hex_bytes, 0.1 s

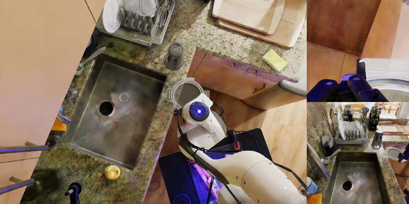R 162 1152 132, 2 100 9, -100 2 4, 53. Camera 1387, 0 99 16, 100 0 0

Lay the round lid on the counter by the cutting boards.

7CB77E8057FD8007D2DB0
